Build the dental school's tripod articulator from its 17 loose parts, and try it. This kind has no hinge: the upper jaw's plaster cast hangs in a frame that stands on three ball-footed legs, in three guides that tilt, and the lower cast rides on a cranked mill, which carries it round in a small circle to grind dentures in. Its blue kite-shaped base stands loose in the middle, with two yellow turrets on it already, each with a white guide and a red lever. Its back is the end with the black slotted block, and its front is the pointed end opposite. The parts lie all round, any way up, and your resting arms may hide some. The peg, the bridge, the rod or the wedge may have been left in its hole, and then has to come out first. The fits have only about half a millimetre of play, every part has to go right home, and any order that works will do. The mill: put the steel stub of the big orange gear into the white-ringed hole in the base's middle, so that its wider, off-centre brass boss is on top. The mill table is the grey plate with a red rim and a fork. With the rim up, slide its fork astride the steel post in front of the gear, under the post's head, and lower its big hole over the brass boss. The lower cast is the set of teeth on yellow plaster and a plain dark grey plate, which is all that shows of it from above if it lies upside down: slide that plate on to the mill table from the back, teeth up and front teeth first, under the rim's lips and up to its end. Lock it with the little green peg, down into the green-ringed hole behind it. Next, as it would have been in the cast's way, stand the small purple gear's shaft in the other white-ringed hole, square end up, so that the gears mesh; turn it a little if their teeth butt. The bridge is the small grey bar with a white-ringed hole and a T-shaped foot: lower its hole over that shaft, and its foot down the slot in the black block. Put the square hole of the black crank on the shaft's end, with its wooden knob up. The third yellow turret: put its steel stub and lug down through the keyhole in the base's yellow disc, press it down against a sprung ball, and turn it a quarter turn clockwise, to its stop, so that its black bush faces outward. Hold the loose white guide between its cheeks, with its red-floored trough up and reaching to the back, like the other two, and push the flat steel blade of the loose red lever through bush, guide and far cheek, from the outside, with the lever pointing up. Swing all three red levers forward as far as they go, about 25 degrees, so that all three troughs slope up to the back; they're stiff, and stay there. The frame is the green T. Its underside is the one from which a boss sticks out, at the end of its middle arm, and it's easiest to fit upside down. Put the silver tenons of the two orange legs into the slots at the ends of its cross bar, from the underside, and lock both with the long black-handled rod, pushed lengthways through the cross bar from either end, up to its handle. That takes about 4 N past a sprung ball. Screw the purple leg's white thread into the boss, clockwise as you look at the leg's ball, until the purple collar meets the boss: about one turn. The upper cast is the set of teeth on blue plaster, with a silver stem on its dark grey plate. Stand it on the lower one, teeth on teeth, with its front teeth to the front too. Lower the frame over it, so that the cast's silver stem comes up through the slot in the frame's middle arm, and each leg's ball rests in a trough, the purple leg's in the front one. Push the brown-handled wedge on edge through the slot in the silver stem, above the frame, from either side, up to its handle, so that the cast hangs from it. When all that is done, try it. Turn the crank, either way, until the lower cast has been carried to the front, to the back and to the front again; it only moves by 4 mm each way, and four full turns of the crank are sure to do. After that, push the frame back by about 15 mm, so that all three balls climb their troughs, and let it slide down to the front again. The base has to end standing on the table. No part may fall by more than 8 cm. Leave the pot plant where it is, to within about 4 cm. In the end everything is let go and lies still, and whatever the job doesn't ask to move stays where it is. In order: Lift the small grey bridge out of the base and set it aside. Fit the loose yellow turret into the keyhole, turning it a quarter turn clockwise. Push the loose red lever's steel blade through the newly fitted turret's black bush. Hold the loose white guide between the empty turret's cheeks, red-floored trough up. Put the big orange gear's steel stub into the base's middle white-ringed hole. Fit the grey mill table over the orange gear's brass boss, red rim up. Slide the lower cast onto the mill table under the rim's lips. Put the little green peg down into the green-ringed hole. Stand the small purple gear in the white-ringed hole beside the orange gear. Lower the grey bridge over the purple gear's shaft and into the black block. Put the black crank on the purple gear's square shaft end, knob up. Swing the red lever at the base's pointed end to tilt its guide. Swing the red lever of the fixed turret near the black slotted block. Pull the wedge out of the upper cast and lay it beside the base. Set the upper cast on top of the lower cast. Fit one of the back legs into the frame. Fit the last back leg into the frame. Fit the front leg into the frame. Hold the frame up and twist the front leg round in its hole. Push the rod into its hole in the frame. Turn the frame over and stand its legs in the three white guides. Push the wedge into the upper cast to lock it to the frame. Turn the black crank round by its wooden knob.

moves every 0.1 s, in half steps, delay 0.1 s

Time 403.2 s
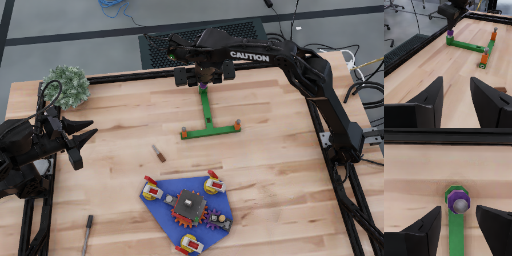C566 R505707381499597526599498511033 L431684333578532554557499418023

R494502423527500495507
R502526400540500500500
R510540384548500503500
R519538391547498509500
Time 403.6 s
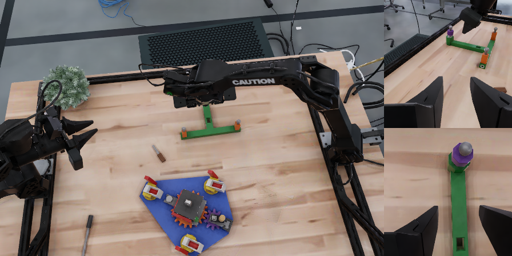C566 R505708364500588547599494511039 L431684333578532554557499418023

R526526406543496514500
R526514438531496513500
R518508460521496510500
R510504483509498507500
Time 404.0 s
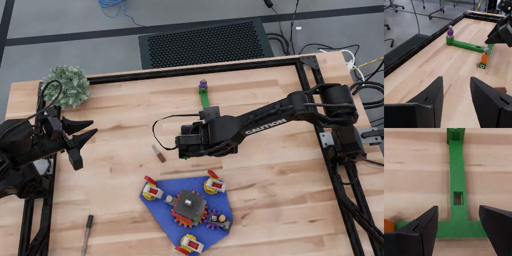C566 R509712348492572569599499513039 L431684333578532554557499418023

R503502494
hold
hold
hold
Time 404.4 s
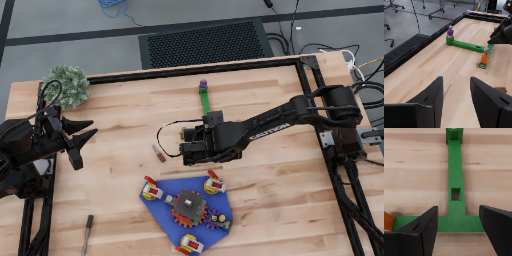C566 R510712346490570571599501513039 L431684333578532554557499418023

hold
R500504504
R499508510
R499514514502502498500
R498518516
R499518514
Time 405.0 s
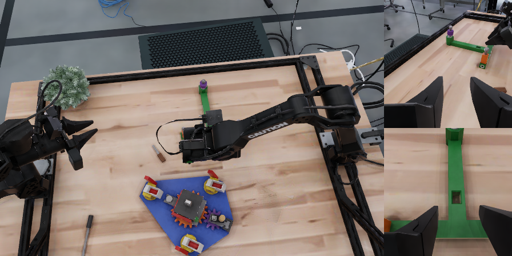C566 R509714348491570571599500513039 L431684333578532554557499418023

R499510510
R499510508
R499512510
R499514510
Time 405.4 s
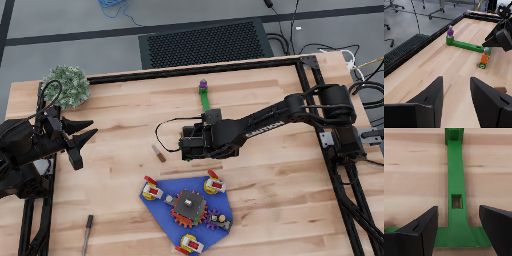C566 R509716351491569571599500513039 L431684333578532554557499418023

R501510510502500500500
R499510508
R499510508
R499510508
